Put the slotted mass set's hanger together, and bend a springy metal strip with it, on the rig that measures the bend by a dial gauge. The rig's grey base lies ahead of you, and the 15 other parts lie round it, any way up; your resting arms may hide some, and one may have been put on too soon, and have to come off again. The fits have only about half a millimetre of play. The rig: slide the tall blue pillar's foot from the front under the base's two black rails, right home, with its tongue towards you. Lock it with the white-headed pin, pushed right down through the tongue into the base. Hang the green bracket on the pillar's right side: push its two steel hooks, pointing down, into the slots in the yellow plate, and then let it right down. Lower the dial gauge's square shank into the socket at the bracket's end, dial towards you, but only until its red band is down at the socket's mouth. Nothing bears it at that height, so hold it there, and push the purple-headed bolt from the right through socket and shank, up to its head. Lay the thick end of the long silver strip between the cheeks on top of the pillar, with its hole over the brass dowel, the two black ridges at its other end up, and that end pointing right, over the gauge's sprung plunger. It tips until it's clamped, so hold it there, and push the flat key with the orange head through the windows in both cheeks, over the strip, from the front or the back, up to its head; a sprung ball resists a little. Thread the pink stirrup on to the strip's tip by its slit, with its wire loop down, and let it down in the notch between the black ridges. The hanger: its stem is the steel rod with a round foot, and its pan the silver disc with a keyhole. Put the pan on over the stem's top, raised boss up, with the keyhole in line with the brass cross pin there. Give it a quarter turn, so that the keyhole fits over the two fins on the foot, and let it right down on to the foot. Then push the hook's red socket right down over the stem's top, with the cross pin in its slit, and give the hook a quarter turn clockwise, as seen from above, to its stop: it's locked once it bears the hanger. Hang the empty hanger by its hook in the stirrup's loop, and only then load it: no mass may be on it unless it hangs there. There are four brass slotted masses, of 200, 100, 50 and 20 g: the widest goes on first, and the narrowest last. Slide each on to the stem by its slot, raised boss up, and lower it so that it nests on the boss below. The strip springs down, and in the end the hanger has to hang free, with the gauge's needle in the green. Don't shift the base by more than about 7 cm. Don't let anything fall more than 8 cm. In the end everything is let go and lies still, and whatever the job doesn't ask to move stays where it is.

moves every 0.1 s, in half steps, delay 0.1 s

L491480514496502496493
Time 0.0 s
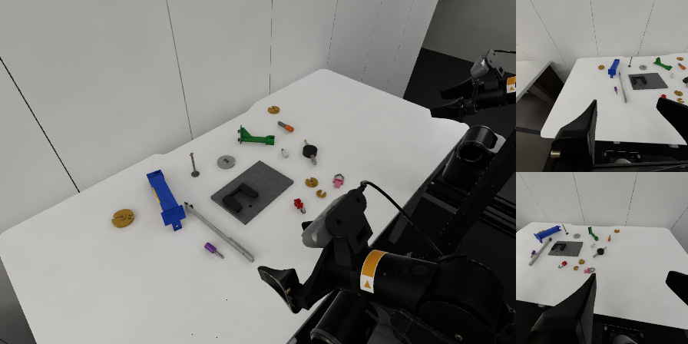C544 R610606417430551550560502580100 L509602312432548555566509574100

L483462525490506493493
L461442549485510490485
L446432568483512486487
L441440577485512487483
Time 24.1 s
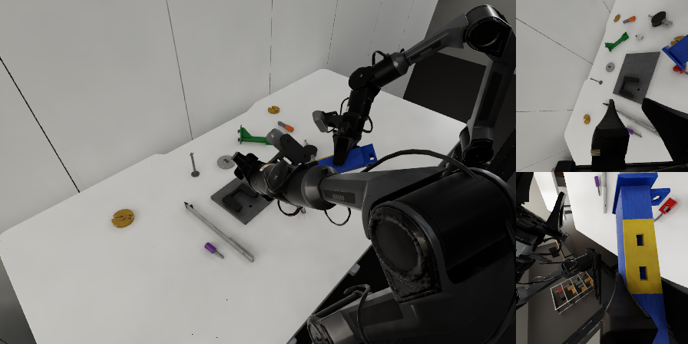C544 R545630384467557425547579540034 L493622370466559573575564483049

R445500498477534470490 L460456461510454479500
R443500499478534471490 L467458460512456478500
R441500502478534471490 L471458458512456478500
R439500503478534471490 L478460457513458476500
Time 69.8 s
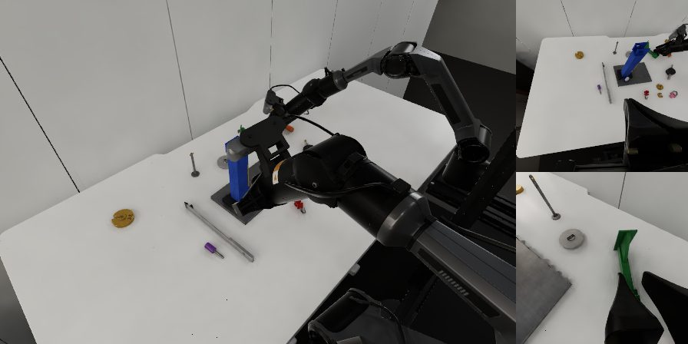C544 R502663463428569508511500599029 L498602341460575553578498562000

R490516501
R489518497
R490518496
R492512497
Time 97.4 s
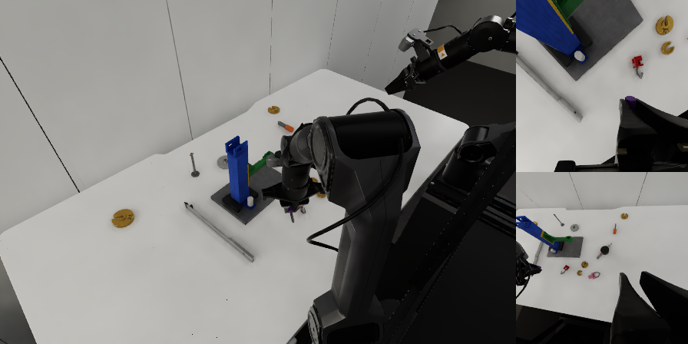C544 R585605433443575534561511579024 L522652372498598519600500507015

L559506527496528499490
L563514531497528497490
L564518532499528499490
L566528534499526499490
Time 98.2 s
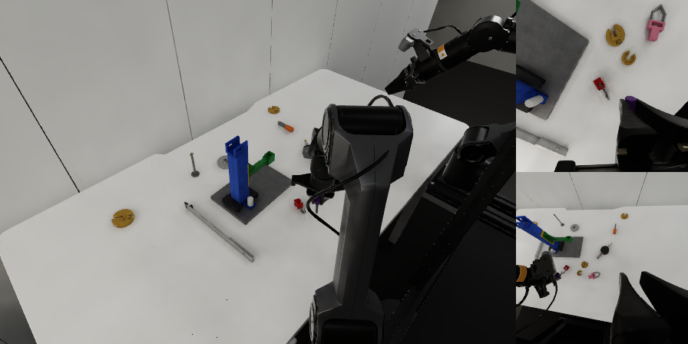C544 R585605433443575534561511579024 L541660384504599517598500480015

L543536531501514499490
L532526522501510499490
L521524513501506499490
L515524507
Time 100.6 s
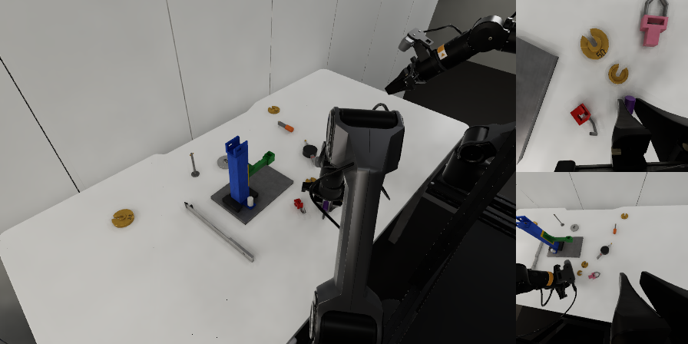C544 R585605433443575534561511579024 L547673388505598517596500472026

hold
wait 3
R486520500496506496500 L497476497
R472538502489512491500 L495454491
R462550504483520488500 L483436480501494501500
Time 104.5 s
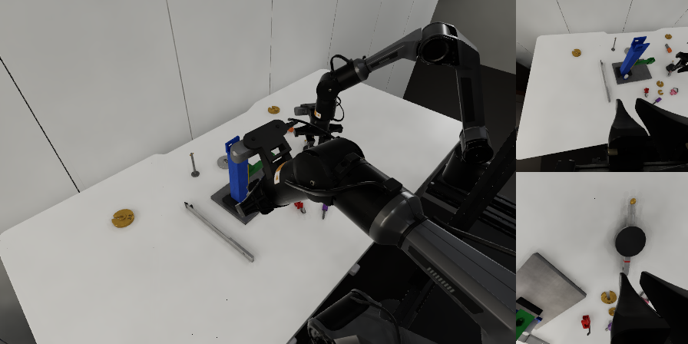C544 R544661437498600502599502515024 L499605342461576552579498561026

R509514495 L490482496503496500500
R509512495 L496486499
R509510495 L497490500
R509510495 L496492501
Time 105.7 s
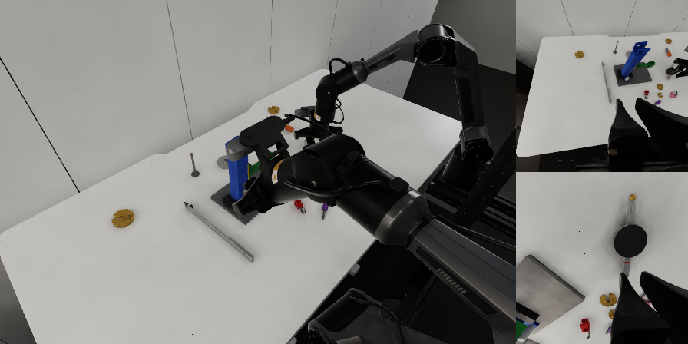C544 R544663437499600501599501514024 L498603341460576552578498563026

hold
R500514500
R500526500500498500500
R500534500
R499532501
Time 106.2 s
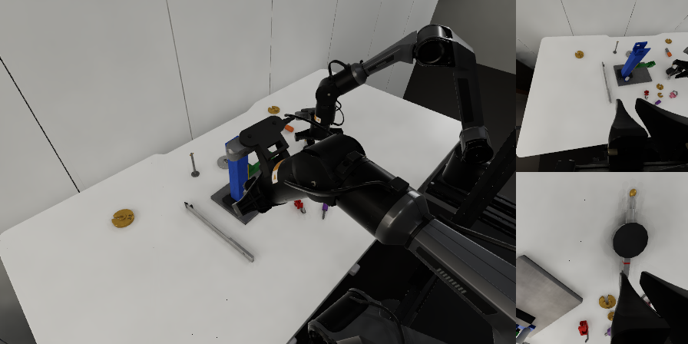C544 R545666436500600501599499514024 L498603341460576552578498563026

R496520501
R496516501
R497514503
R497518503
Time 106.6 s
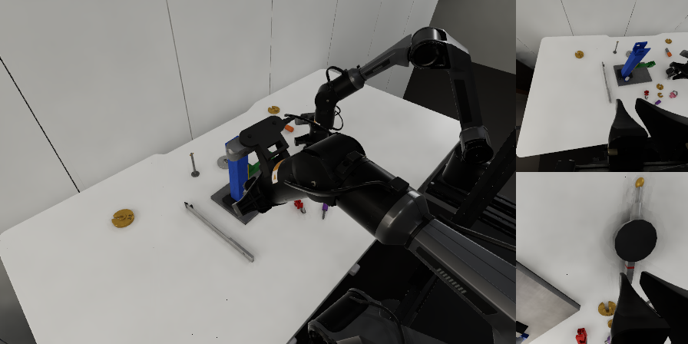C544 R545670436500600501599500514024 L498603341460576552578498563026

R497514503
R497512503
R497510503
R497508503
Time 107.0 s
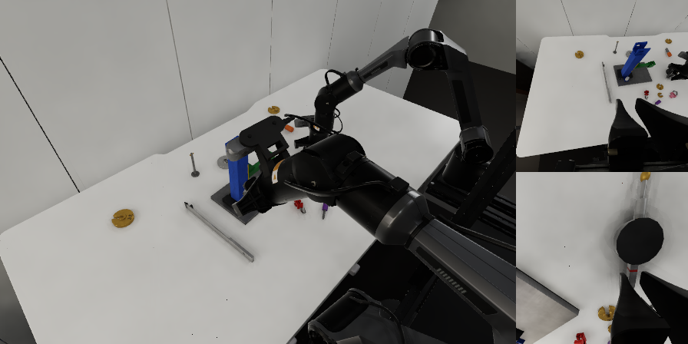C544 R545672436500600501599500514024 L498603341460576552578498563026

R497506503
R497504503500498503492
R497502503500498503492
R497502503501500501491
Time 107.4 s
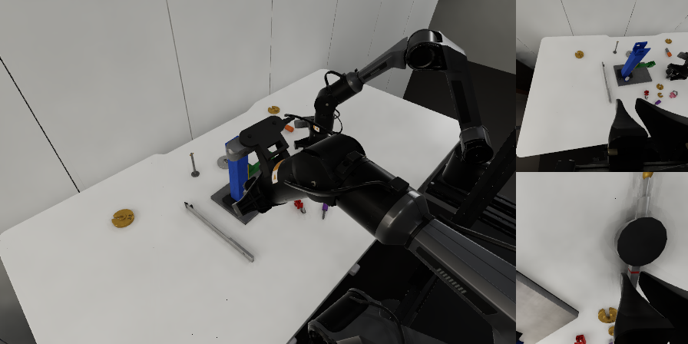C544 R545672436500600501599500514017 L498603341460576552578498563026

R499500501501498501495
R499502501501500501495
hold
R500500500
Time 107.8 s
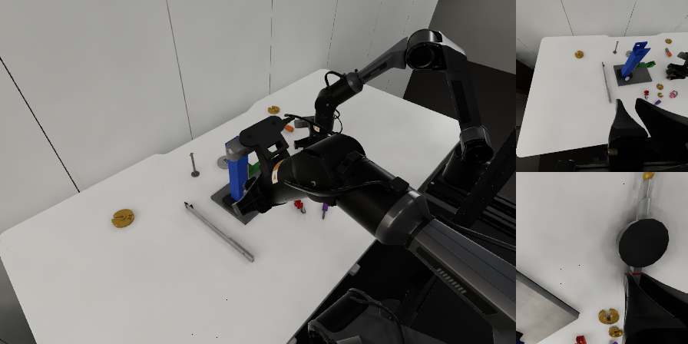C544 R545672436499600501599501514010 L498603341460576552578498563026

R500498500
R500500500500500500490
R500500500500500500490
R500500500500500500491
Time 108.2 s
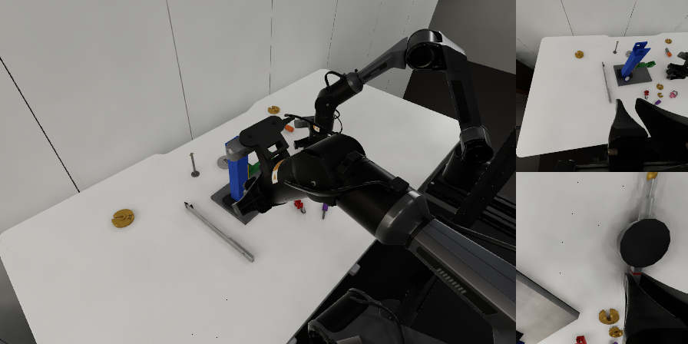C544 R545672436499600501599501514010 L498603341460576552578498563026

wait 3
R500476497
R501452496499498499491
R491444508506488506491
R478440521514478514491
R465454530519468520491
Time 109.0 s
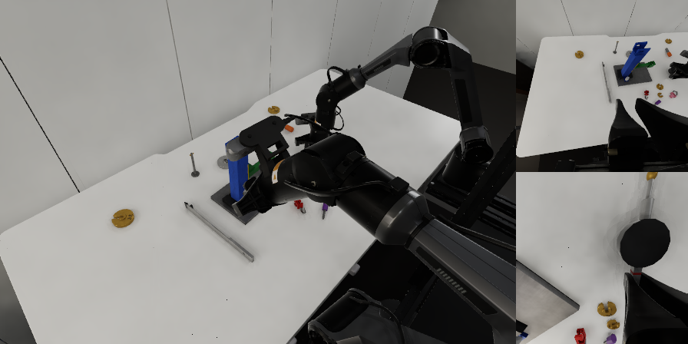C544 R545667437498600502598502517010 L498603341460576552578498563026

R461466535524462522491
R461474532524460522491
R461476532526460522491
R460472530526460522491
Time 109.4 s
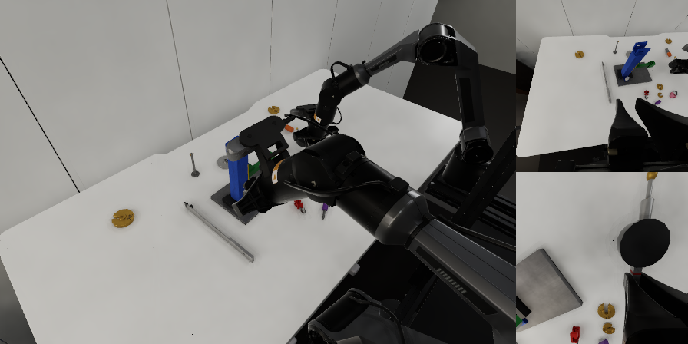C544 R539665441485598512592509538010 L498603341460576552578498563026

R458470529526460522491
R459466523526460522491
R459464520526460522491
R459462518525460520491
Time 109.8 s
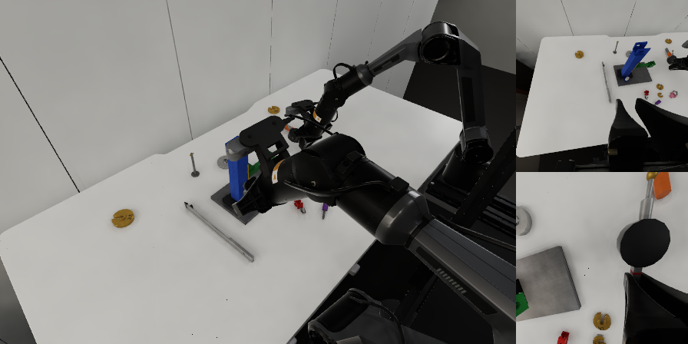C544 R534662445472594519581512558010 L498603341460576552578498563026

R456460515525458520491
R457460511528458520491
R459458509528458520491
R460456505528460520491
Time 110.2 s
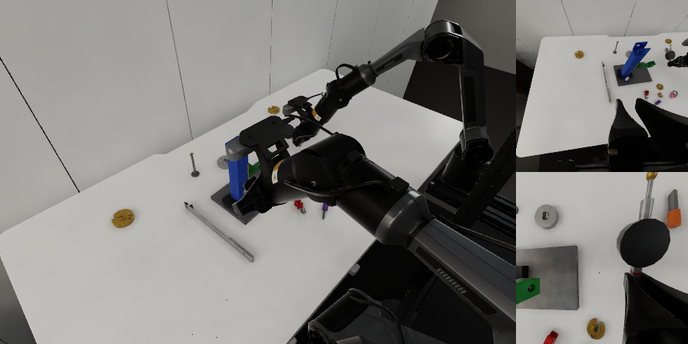C544 R529659446459588523565510575010 L498603341460576552578498563027

R458454502528458520491
R460452499526460522491 L507502513503494486512
R460452496526458522491 L512504524503488472512
R462450492528460520491 L518504533505484462517
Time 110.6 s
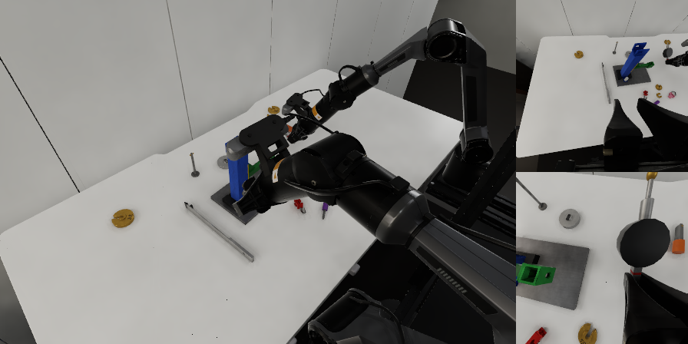C544 R524656445446581523546505589010 L498601342463576553576493564038

R463450491528460520491 L519510534502484456512
R465448487526460522491 L521514536504484455516
R465448484526460522491 L522512534504484455511
R466448480526460522491 L522512534504484455505
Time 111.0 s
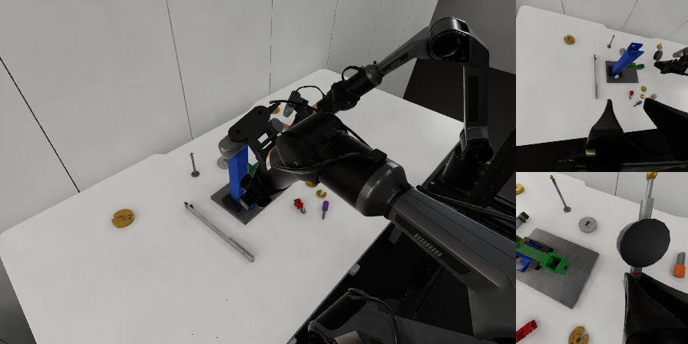C544 R519651443435573520525496597010 L502602348477582553567474570059

R469446477526460522491 L521512536501484455500
R472446474528460523491 L521510536501484455500
R474446473528460523491 L521510536501482455500
R477446470528460523491 L522510534502482453500
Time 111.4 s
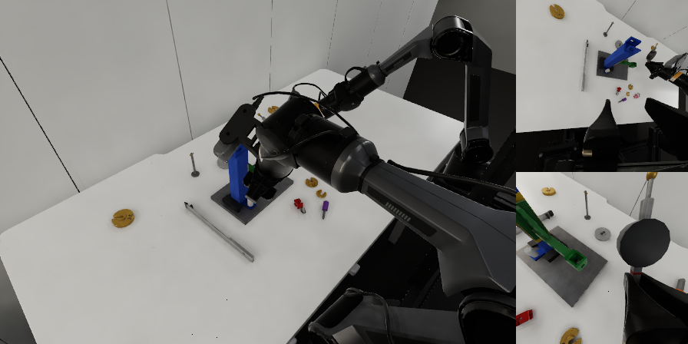C544 R516647438425565513504485599010 L504603354493585552552458575060

R478446468526462525491 L522510534502484453500
R481446463526462525491 L522508534504484455500
R482444461526462525491 L522508537502484456500
R485444459526462525491 L522508537501484455500
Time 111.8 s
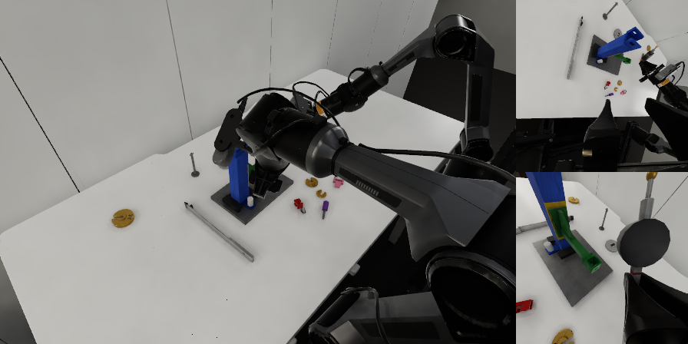C544 R513642432417556504485472595010 L508604360509584554533446578060

R488444456526460525491 L521508536502484453500
R492446452525460526491 L522508534502484453500
R495446452525462526491 L523508536502486453500
R500448450524462527491 L523506536502486453500
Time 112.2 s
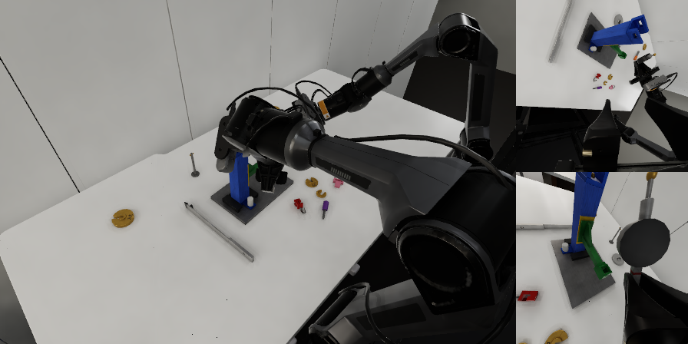C544 R513637425412547491469458585010 L510604366523578558511439579060

R501448449524462527491 L523506536502486453500
R504446446524462527491 L523506536502486453500
R507446446522462529491 L522506534502484453500
R511448445522462529491 L523508533502484453500
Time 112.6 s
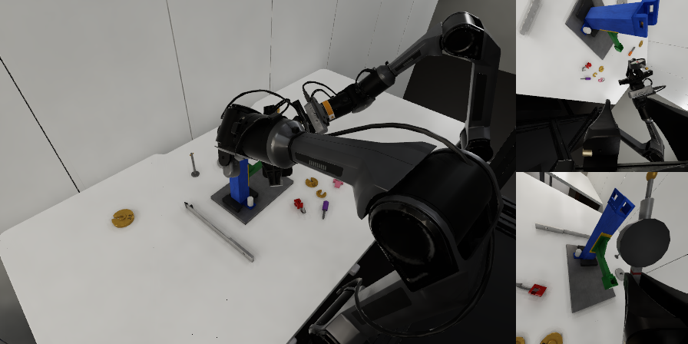C544 R514632416410538477458444572010 L513604372536569562489437577060

R515450444521462530491 L526510533499486453500
R521450444521464530491 L526510533499486453500
R524450441519464531491 L526510533501486452500
R525452445518466530491 L528510532502488453500
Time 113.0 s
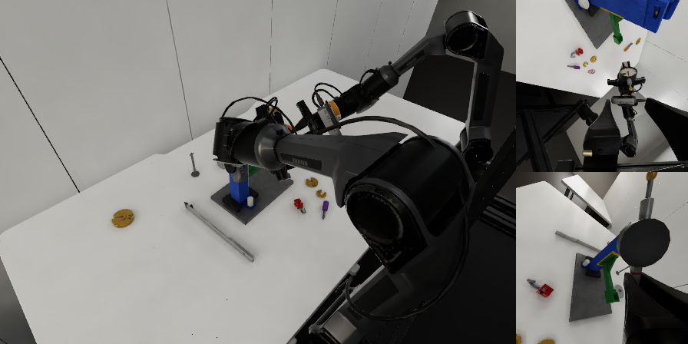C544 R517627407412529462453432556010 L515605378544559568467440573060

R525456451514470529491 L526510530501490458500
R519462462511476523491 L524510522501492466500
R510470479507486516491 L525512520499496476500
R503476492504494510491 L527516519497498483500
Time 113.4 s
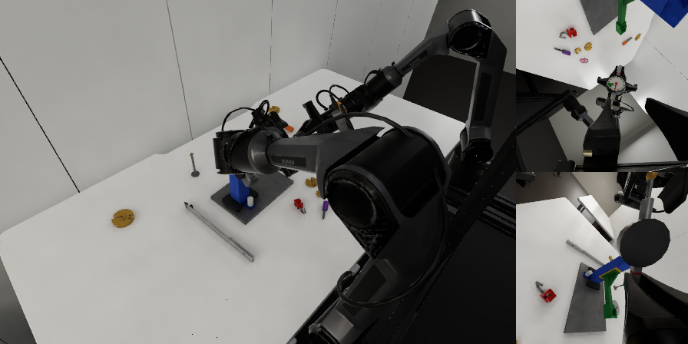C544 R520623400416523451453424545010 L517605383549549572452446569060

R500478497501498507491 L524518519497500489500
R499480499501498507491 L518520516497498491500
R499480499500498506491 L514518512499498493500
R499480499500498506491 L514518512
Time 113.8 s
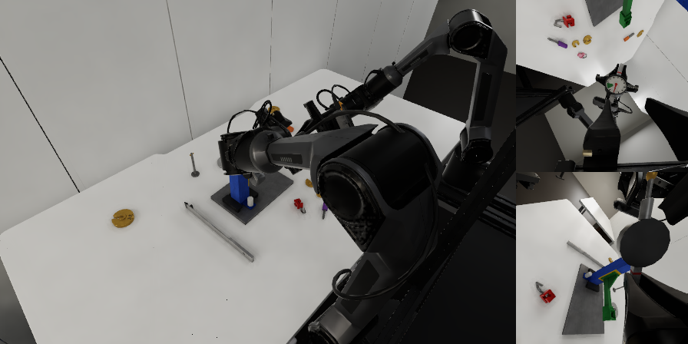C544 R521623400416522451454423544010 L520606386551546573449448569060

R499484501 L515520510
R499488501 L517522512
R497492503 L514520509
R496494501 L510516504
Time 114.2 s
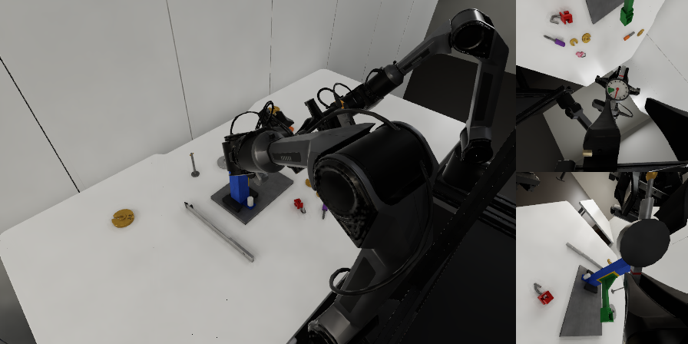C544 R521621400416521450455422543010 L521607388551545573449448568060

R496496501 L508514500
R499496501 L507512499
R499498501 L507512499
L507512499
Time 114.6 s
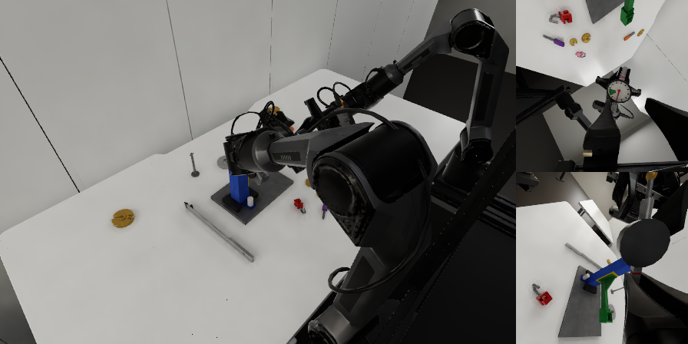C544 R521621400416521450455422544010 L521608388551545573449448568060

L507510499
L504508499
hold
hold
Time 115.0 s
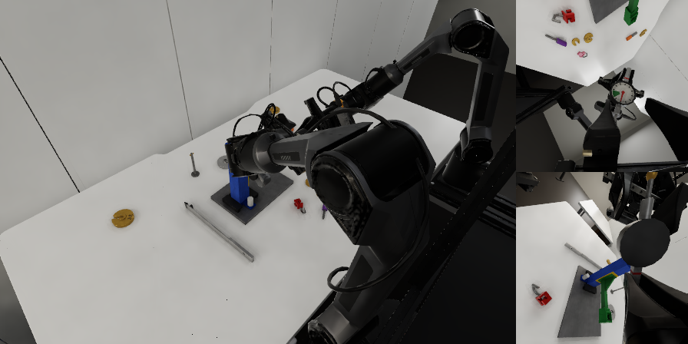C544 R520621400416521450455422544010 L522609388552546572449449569060

hold
hold
L507506510
L515512519
L518514522
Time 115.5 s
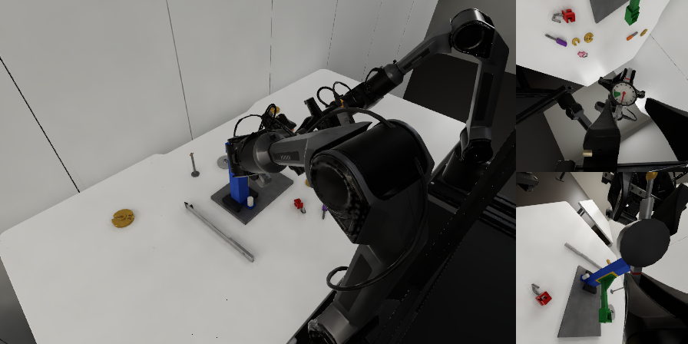C544 R520621400416521450455422544010 L523610389552546572449449569060

L515510519
L510508516
L508506514
L508506514
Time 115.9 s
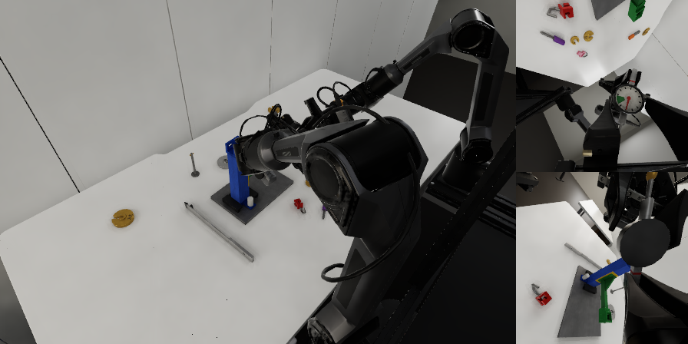C544 R520621400416521450455422544010 L526612392552546572448450569060

L505502511
L504500510
L501500510
L501498507
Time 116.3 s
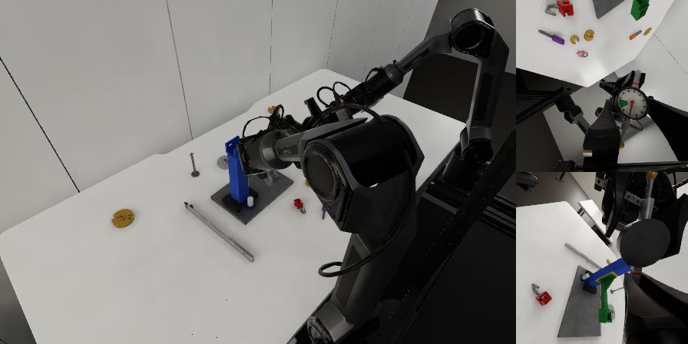C544 R520621400416521450455422544010 L527613393552546572448450570060

L500496506
L499494504500500500494
L499494504500500500494
L499494504500500500493
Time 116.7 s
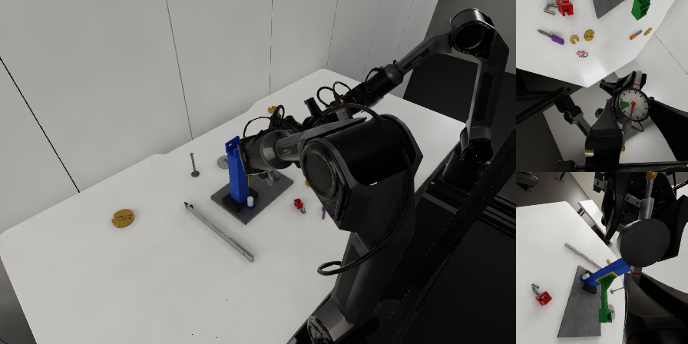C544 R520621400416521450455422544010 L527613393552546572448450569055

L499496504501500501495
L499498501501500501493
L499498501500500500495
L500498500500500500494
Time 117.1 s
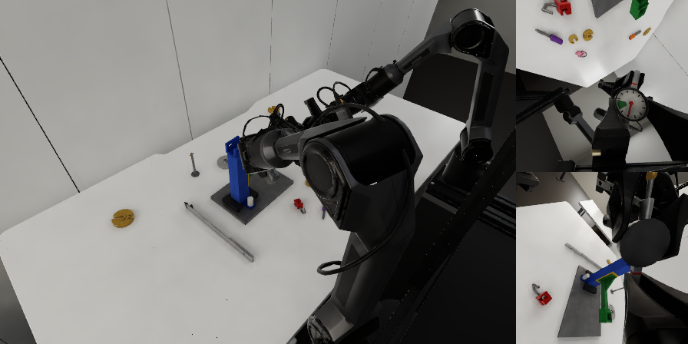C544 R521621400416521450455422543010 L527613394552546572448450569048

L500498500500500500494
L500500500500500500460
L500500500500500500460
L500500500500500500460
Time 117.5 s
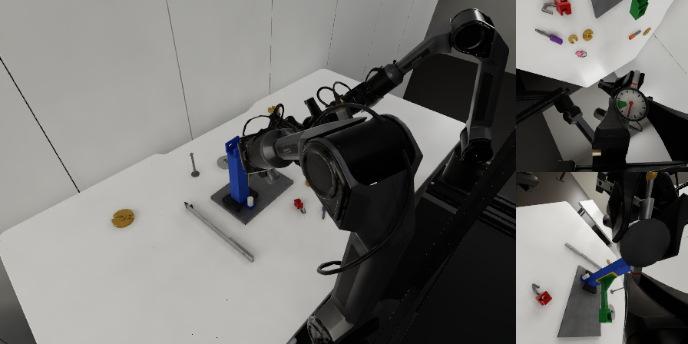C544 R520621400416521450455422543010 L527613394552546572448450569048

hold
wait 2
R500500500500500500504
hold
R500500500500500500508
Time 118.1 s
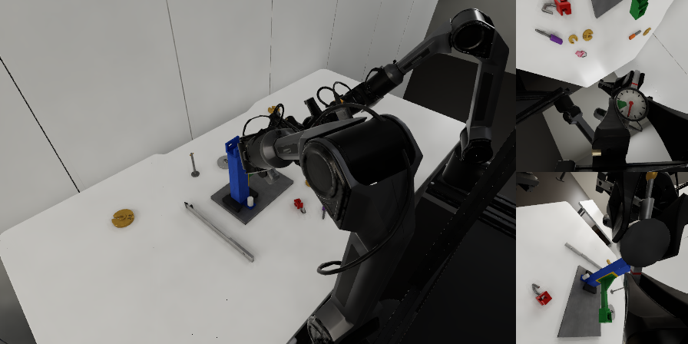C544 R520621400416521450455422543010 L527613394552546572448450569048

hold
R501500499500500500514
hold
R501500499500500500496
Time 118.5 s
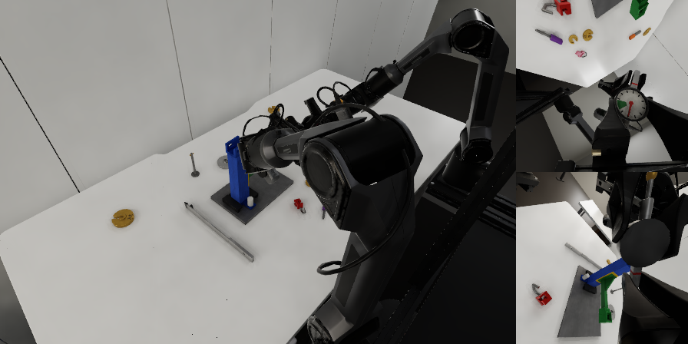C544 R520621400416521450455422544022 L527613394552546572448450569048

R503500500500500500490
hold
hold
R503502500500500500506
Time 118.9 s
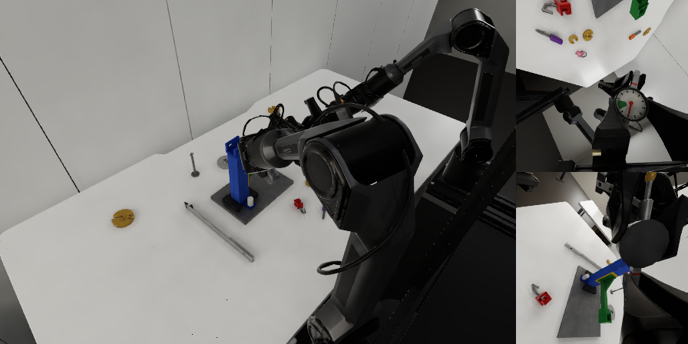C544 R521620400416520450455422543013 L527613394552546572448450569048

R503504500500500500506
R511502506
R522500512
R527500513
